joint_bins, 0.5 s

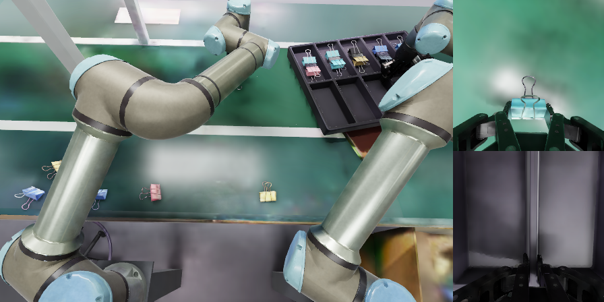R joints 58 -33 47 -104 -91 -44, 780 -631 45, 0 0 -100, -23 97 0, 13. L joints 59 -30 46 -106 -90 -57, 794 -7 13, 0 0 -100, -45 89 0, 52. Camera 79 19 748, 44 0 -90, 2 -100 1

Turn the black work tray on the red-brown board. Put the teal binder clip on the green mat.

129 120 136 128 129 149 1 128 118 125 140 128 128 106
